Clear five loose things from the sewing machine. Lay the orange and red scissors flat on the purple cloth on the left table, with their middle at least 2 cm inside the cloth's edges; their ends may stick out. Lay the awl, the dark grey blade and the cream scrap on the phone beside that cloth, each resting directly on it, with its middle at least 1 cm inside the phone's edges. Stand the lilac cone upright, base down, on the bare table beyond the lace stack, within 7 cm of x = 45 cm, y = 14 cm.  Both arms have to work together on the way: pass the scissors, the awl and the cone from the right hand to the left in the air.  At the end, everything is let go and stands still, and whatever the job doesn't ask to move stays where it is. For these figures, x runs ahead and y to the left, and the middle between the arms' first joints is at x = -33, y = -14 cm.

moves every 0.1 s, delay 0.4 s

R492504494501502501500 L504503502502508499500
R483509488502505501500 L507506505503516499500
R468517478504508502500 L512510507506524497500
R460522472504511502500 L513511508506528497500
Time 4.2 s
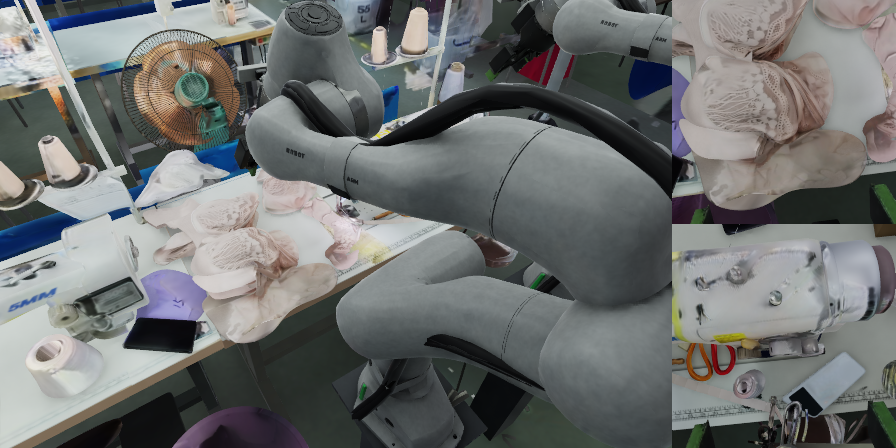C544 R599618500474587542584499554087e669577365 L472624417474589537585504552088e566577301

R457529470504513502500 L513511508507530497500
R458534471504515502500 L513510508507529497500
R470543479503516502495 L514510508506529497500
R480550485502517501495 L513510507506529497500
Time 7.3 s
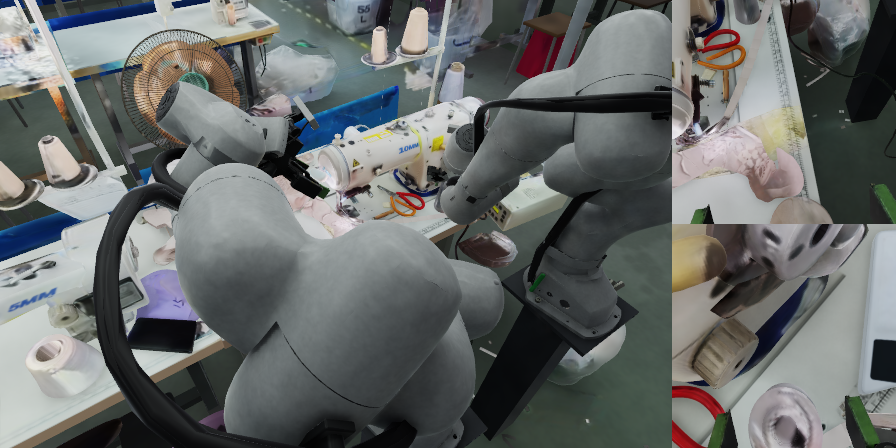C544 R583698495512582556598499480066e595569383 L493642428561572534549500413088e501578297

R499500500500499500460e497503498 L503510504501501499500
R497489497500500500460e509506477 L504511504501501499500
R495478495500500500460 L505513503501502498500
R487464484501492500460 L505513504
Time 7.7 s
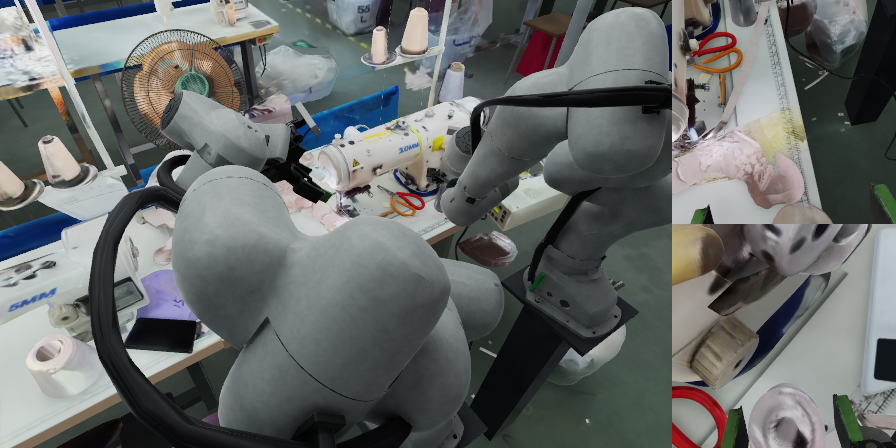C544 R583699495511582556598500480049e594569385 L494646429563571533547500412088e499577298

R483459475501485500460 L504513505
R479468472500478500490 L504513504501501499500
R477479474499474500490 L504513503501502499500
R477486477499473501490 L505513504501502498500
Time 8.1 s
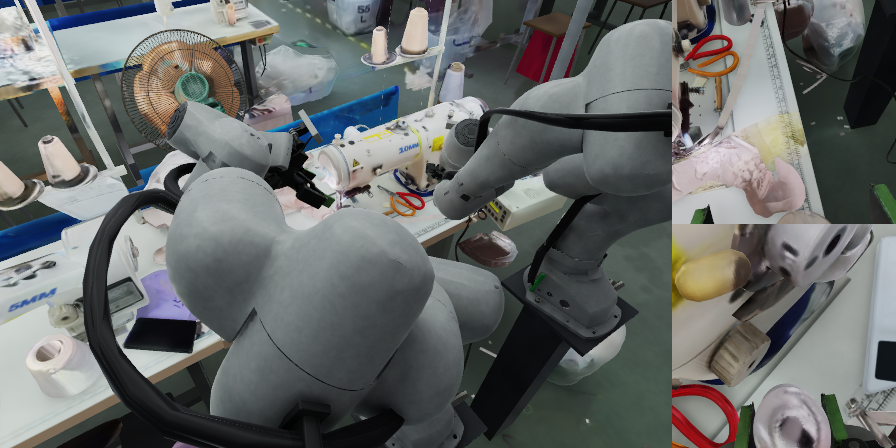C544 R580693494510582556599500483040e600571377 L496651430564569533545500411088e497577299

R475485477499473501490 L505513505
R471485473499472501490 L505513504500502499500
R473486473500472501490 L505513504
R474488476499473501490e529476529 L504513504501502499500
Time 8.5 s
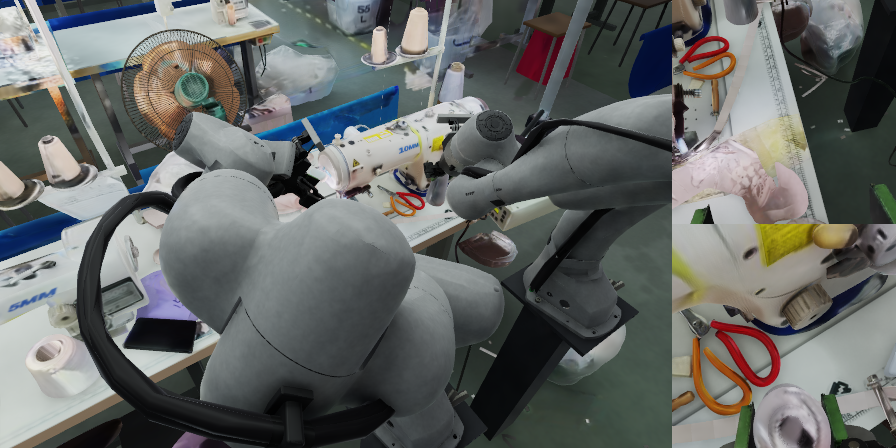C544 R571682483492582557599499515040e623571363 L498656432566568532544500410088e494577302

R474489478499473500490 L504513504
R470488477499473501490 L504512503501501498495
R470489477499473501490 L504511503500502499495
R470491477499473501490 L504510503
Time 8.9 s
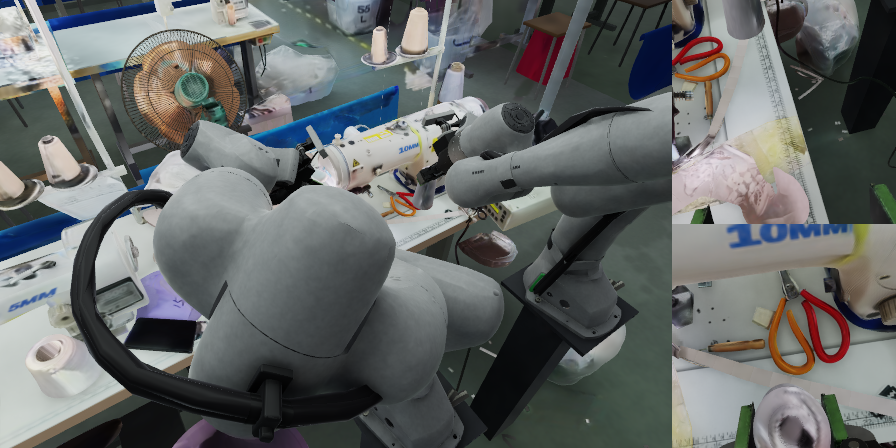C544 R559676472470582549584499554040e636568366 L500661433567567530541500409088e491576305

R470490479500473501490 L503509504500501499500
R469491478500473501490 L502509503
R469493478500473500490 L503508502501501498500
R468493478499472500490 L503507503
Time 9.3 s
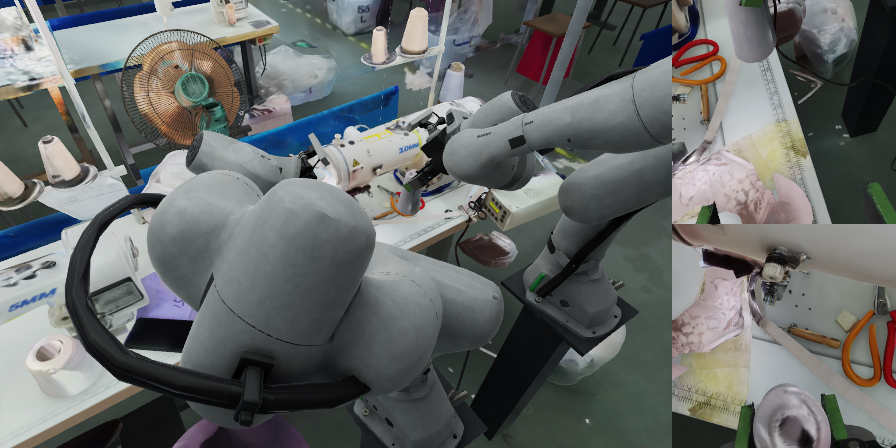C544 R548672463455582535560499580040e643561376 L502665434569566530540500408082e488577307

R468493480499473500490 L503507502
R469493481499473500490 L502506502500501500500
R468493480500473500490 L502505501
R474494484500479500490 L502505502
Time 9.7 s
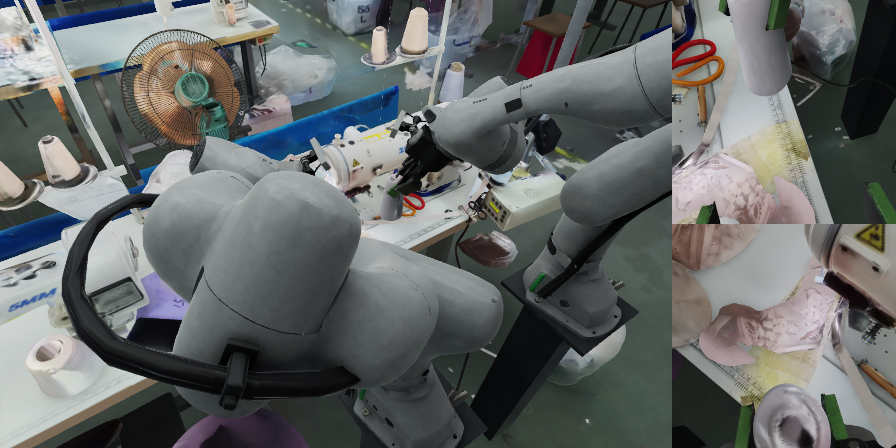C544 R533668452444582511518499598040e643557383 L503668435570565529539500408082e485577310

R480496488499484500490 L501505502500501499500
R492500494500492500490 L501503501
R497500499
hold
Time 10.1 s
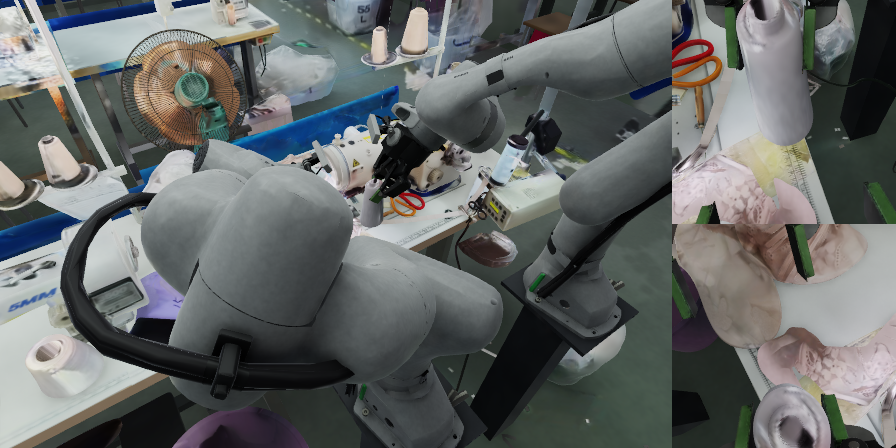C544 R520664443444582488479500598040e638554392 L504670436571565529538500407082e484577311

R500500498
hold
hold
hold
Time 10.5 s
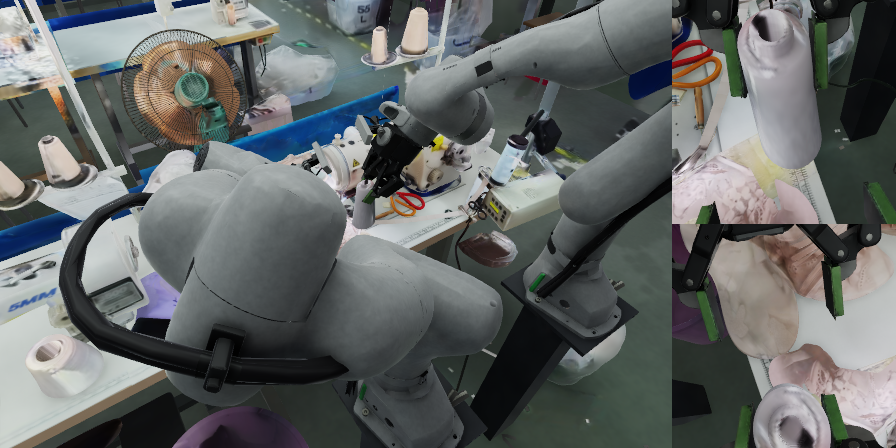C544 R517664442446582483469500595040e634552396 L504671436571564528537500407082e483577312

hold
hold
hold
L509504503
L518508506
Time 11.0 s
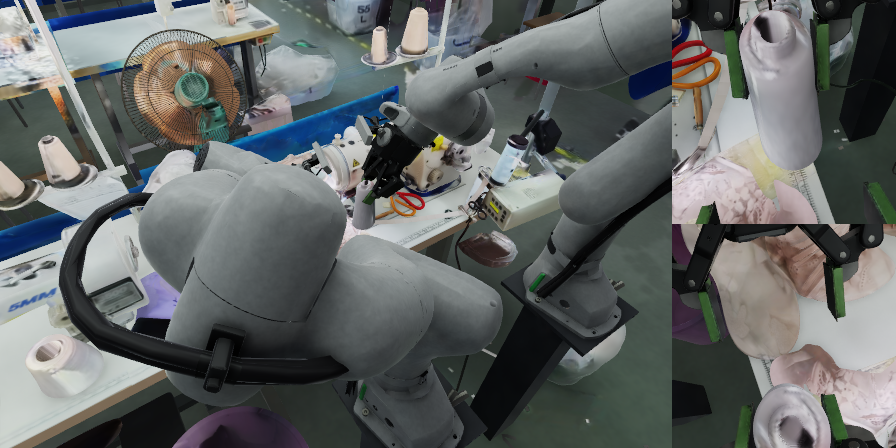C544 R517664441446582483469500595040e635552396 L504671436571564528537499407082e483577312

L530513511500499502492
L535514513500499503492
L530512511498499504494
L523510510497500505500
L510504506499500504500
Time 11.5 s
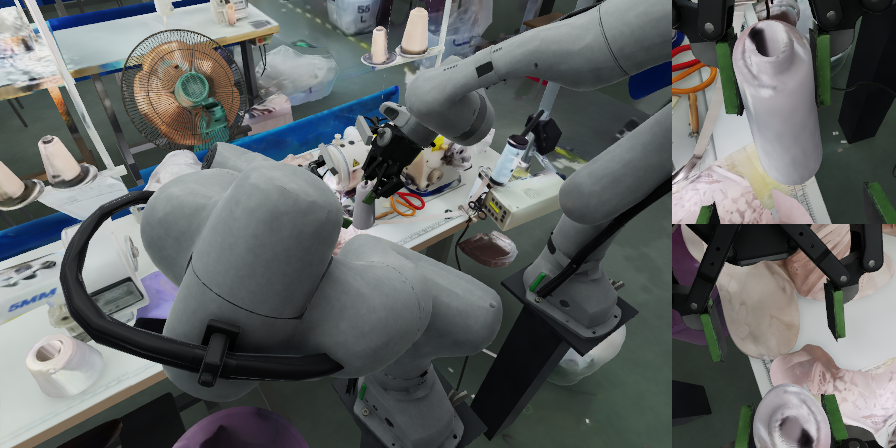C544 R517664441445582483469500595040e635552396 L507673437572564527536499407082e482577313

L504501502
L499499498500499500460
L500499498500500499460
L501499500500500500460
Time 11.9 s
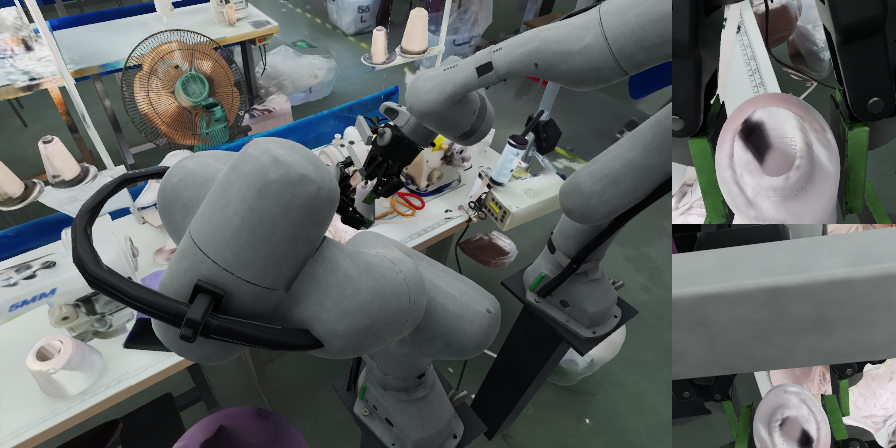C544 R517664441445582483469500595040e635552396 L520678442567569526536500407074e480575320

L500500501500499500460
R500500500500500500524 L500500501500499500460
R500500499499500500524 L500500501500499500460
R500500499499500500524 L500500500500500500460
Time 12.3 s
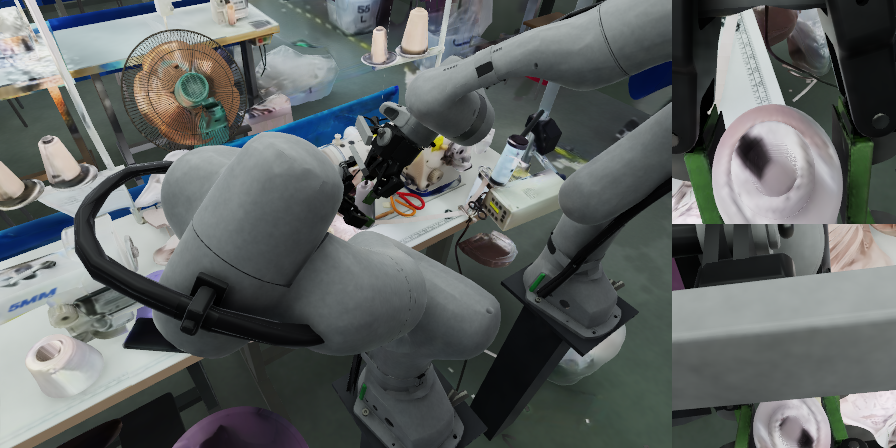C544 R517664441445582483469500595040e635552396 L520678442567570526537500407056e480574321

R500500500500500500517 L501500499500501500460
R511496504500500500508
R522492508
R536493515500507500500 L488496495
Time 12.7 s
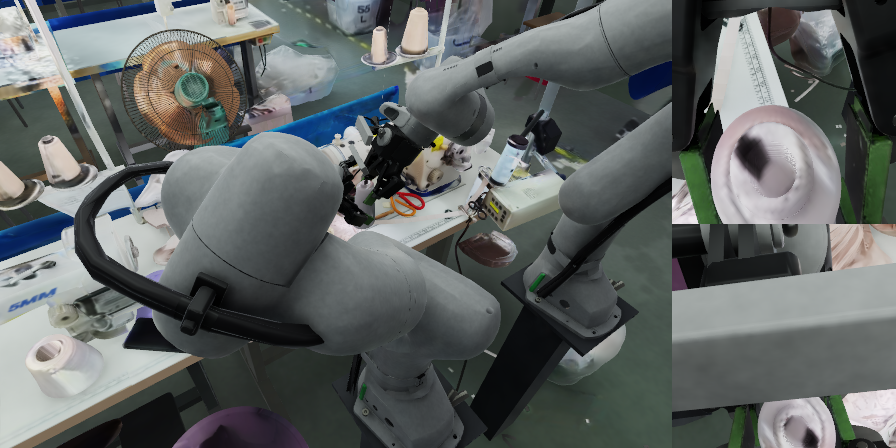C544 R517664441445582483469500595046e635552396 L520678442567570527537500407049e480574321

R541498520500515500500 L476493490
R531510519501523500500 L454487491500498500490
R518516517501527501500 L443483497500495500490
R509521515501528501500 L437482510500494500490
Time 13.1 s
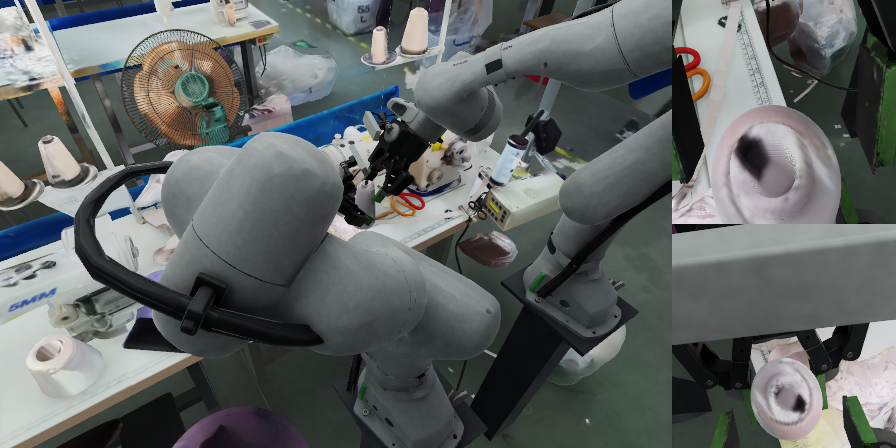C544 R522662444445582484472500596063e639554391 L520678442567570526537500407049e481574320

R510521517500527501500 L438484519500493499490
R510520518501527501500 L442491533500493499490
R509521517501528500500 L445496540499493500490
R508521517501528501500 L450502548499493500490
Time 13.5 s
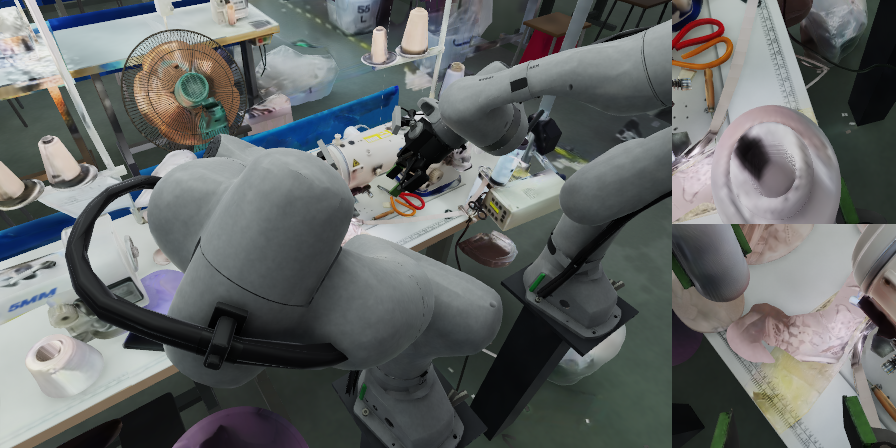C544 R534665452442581504506499600063e645558382 L500672440565570531542500409049e483575316

R508521518501527501500 L451504551499493500490
R511523521501527501500e449514482 L453507552499494499490
R513526521501527501500e449522474 L454506554500494499490
R520531525502527502493 L453506553500493500490
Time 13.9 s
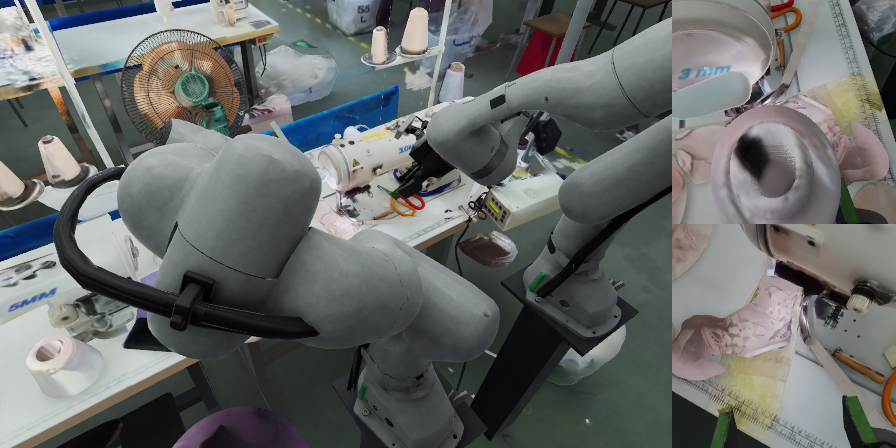C544 R539673459447580528546499589063e636557385 L476668454561569538552501415049e475577325

R525536529504526502493 L453507552499493500490
R530541531504517502487 L453507552499494500490
R530541530505510502492 L454508554499494500490
R526531524504505503490e475560461 L456521550499494500490
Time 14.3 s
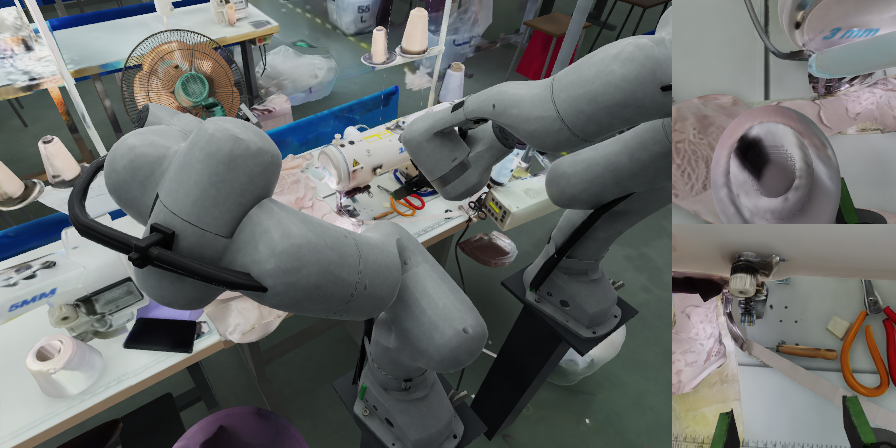C544 R544681467459579545574500567063e618560381 L459669473558569543560500420049e465583341

R519524516503503502495e485552469 L459533545499495500490
R506511505501501501495 L469551534
R502503500 L477559526
R497499498 L485560516
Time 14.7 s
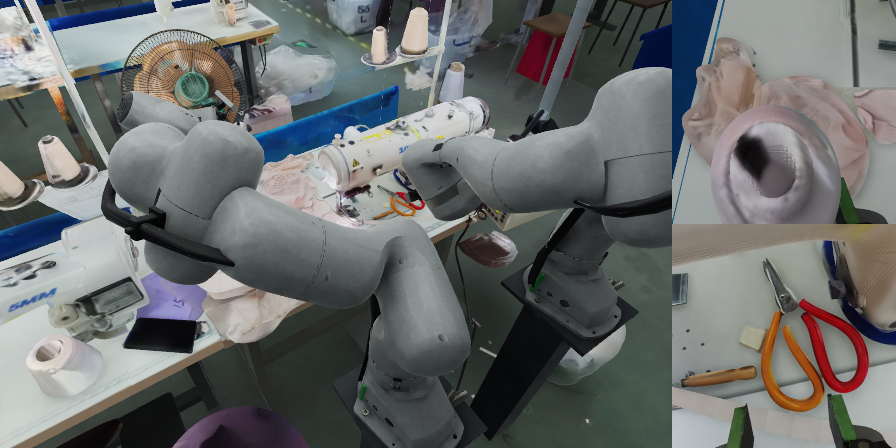C544 R558698482471574560590500543048e598583364 L438673498552569550569500427049e457597361

Re503504496 L488556513
Re503509492 L492540508
L494526505
L496515502
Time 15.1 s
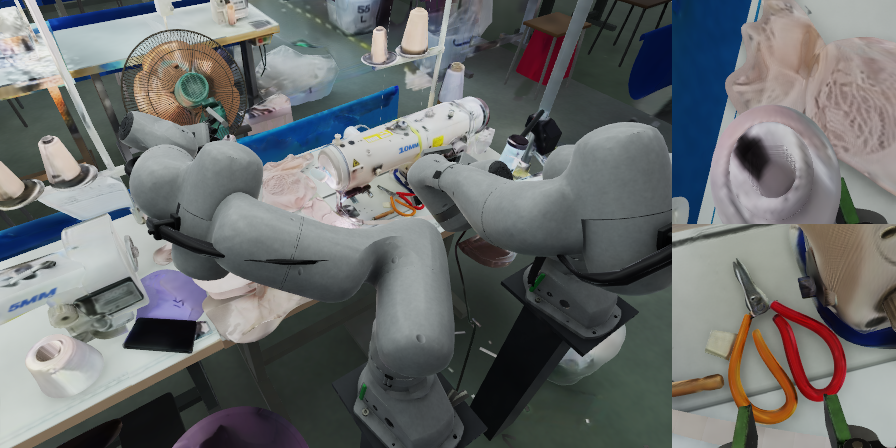C544 R561702485472573563591500542043e595595357 L428694511551569551571499430049e455616378

L498515500
L500511501
Re502505496 L499504501
Re502505496
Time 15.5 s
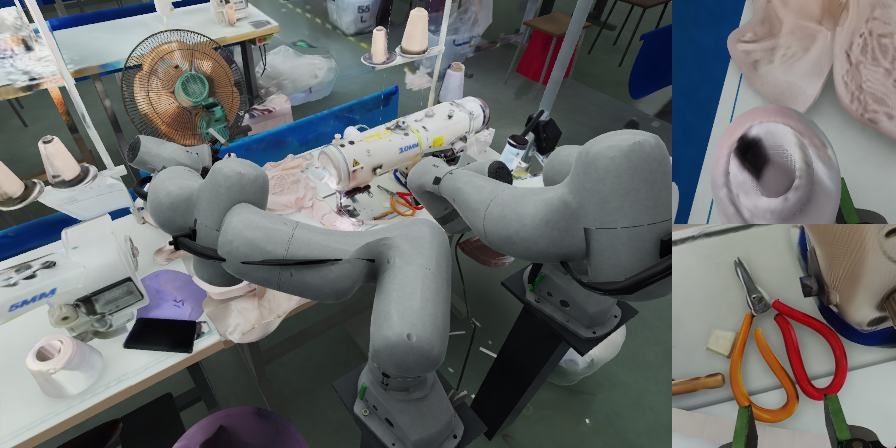C544 R561702484472573562591500542043e595597355 L425710514551569551571499430049e456629385

hold
hold
hold
hold
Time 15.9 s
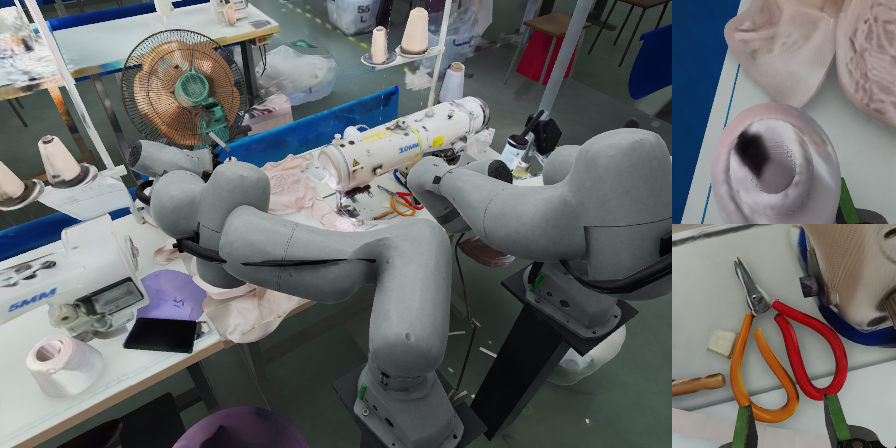C544 R561702485472573562591500542043e595596355 L425713514551569551571499430049e456632386

hold
hold
hold
hold
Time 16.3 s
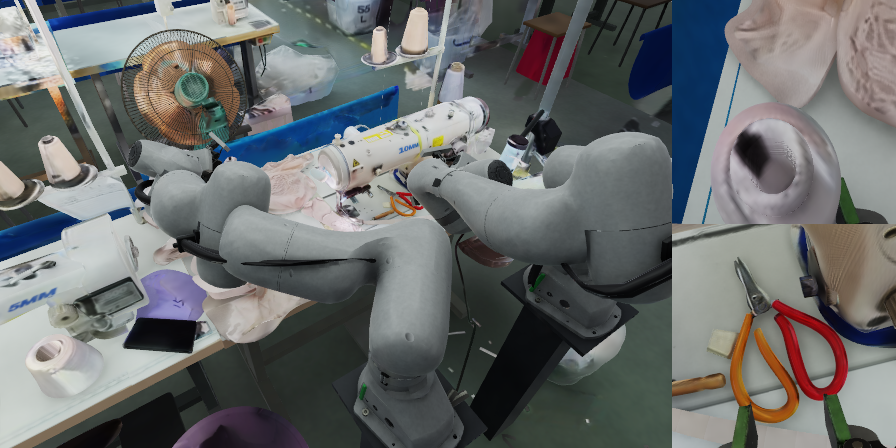C544 R561702485472573562591500542043e596597355 L425713514551569551571499430049e457632386

hold
R497506508500498500500 L500501500500499500533
R494512515501497501500 L500501499500499500533
R492520523502497501500 L500501499500499500533
R489524525503497501500e478559495 L501498500501500500525
R489522520502498501500e485552497 L493489494501500500516
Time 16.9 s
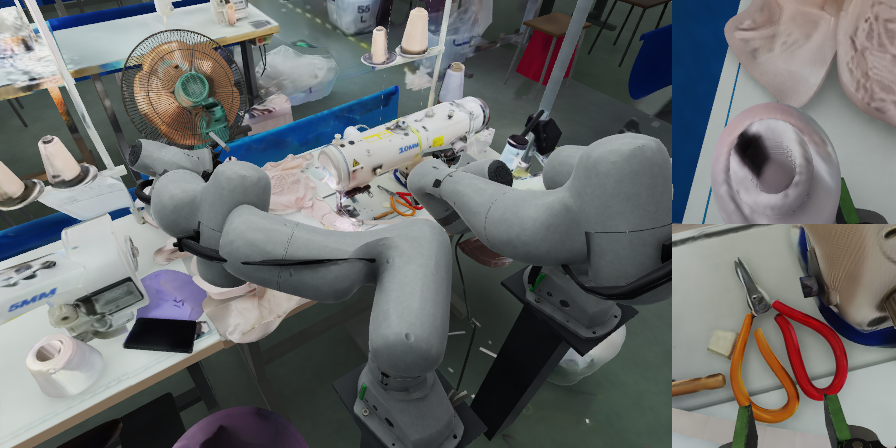C544 R561702484472573562591500542043e596598354 L425713514551569551571499430049e457631386

R492519515 L487483486500500500507
R493516508 L478469471
R492513510e492522505 L475460463
R496509509e496521502 L496453460500502499493
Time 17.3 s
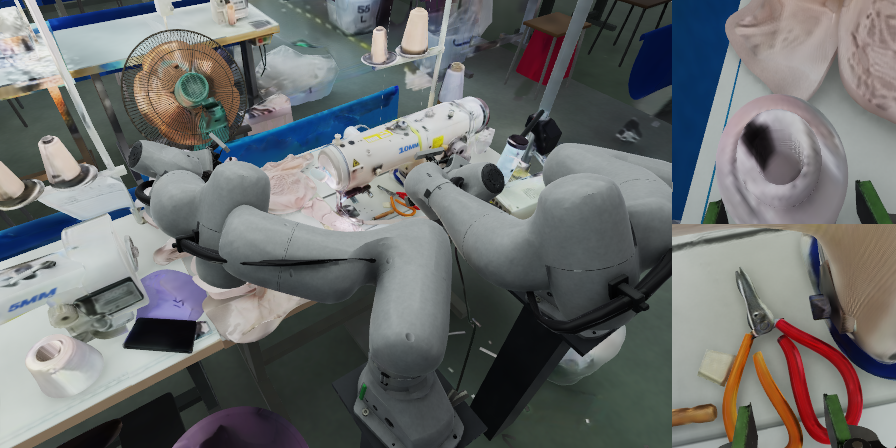C544 R558710493468571562589500546043e588614354 L424713514550570551572500430079e456631385

R499505504 L520452461500503499493
R499500497500499500460 L538453466500502500488e501447447
R498497498500499500460 L537453465500502501494e507449449
R500498500500500500460 L539456463501503500489
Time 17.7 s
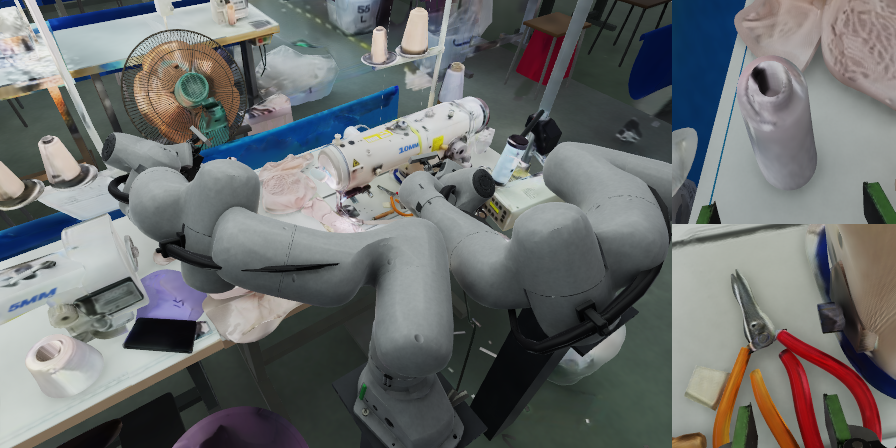C544 R555716497467571562589500546043e585626354 L415700502550570551571500430081e454622376

R499499500500500500469e501503499 L541458463501503499494
R503490494500500500469e510495492 L545467460501504499490
R506480487500500500470 L548472458501505499494
R507472463497498498490 L551481458501506499491
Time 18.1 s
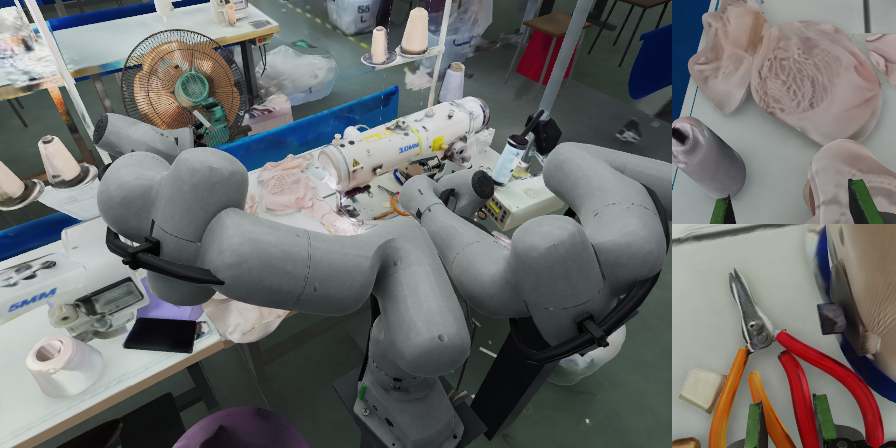C544 R555717497467571562588500547031e586630353 L428680487553570548568500426067e454604356

R505471444494497497490 L552486458501507499495
R489471438493490496490 L554490458501508499492e519494454
R475472443495484496490 L554490458502508499495e520499454
R465475449496480496490e547463497 L554494458502509499493
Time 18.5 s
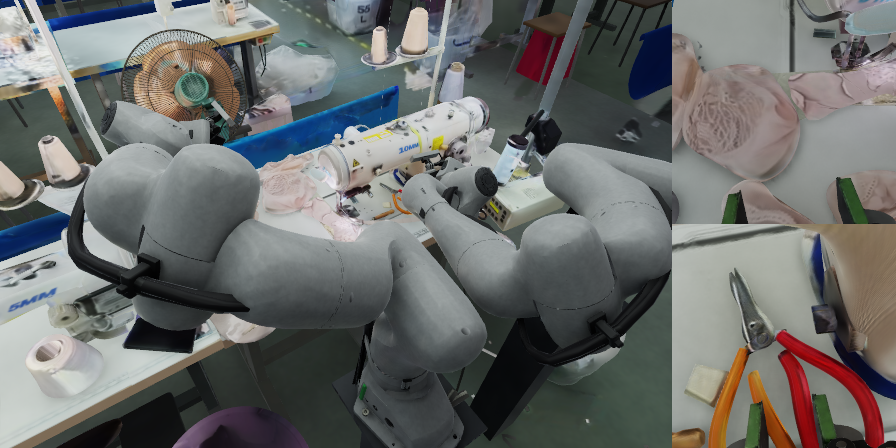C544 R557713494467571562588499547030e590624351 L446667471557569544562499422055e461590338

R464476450496479496490e542467502 L554498458501510499500
R465474453496476498490 L553504462501513500500
R467472458497474500490 L552508466501515500500
R474472470499473503490 L540509474501512499500
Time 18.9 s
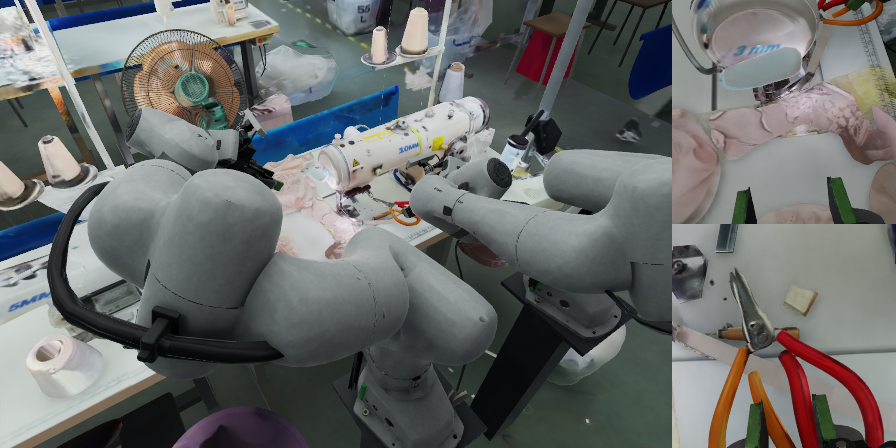C544 R550702470462578549578499562030e609600347 L469663453563568538552499414045e469586321

R477473478500472504490 L529507482501509500500
R482474487501472506490 L511502492501504501500
R483474490501472507490 L503500498
R485474492501473507490 L498498501
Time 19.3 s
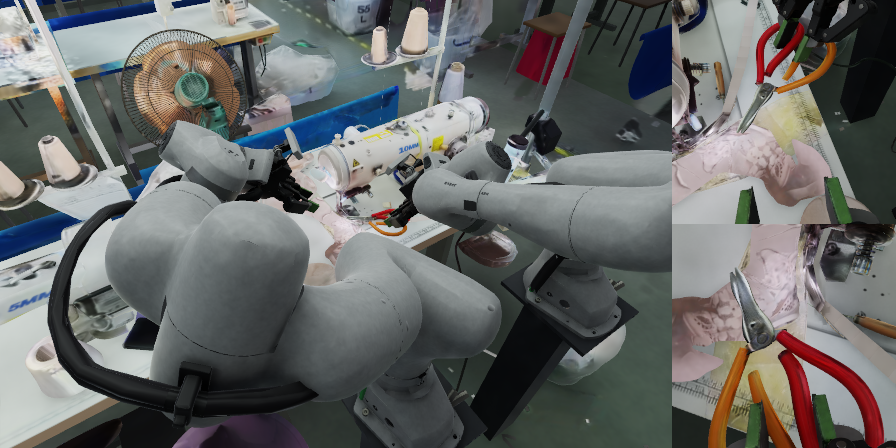C544 R534691451449581530551500586030e624590347 L491666437570567525534499406043e476586310

R485474492500473507490e482484513
R488480495500478506490e481482515
R490484496500483505490
R495493498501491502490
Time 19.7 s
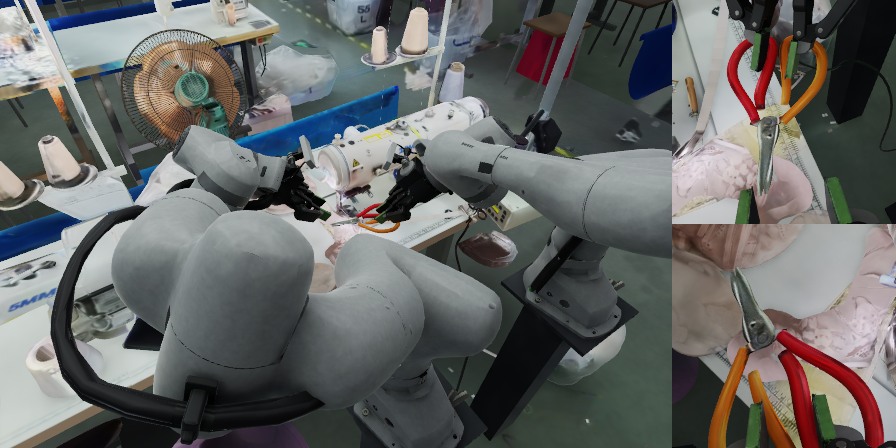C544 R527681444435576507512501599030e627589348 L496667434571567521529500404043e477587308

R498497497
R500501498
hold
hold
